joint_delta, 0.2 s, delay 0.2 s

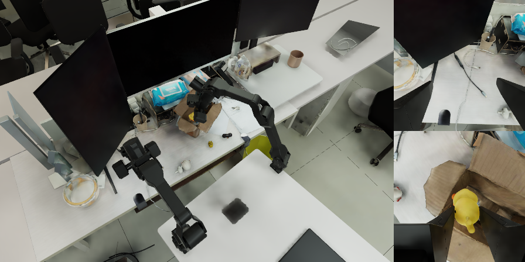R joints 22 119 119 -67 -9 -25, 439 -98 186, 29 28 -91, 75 -67 3, 29. L joints 0 72 80 -49 1 0, 352 298 300, 75 -3 -66, -2 -100 2, 85. Camera -224 422 1230, 45 -36 -82, -62 -78 0

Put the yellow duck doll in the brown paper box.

R482528496523488540494
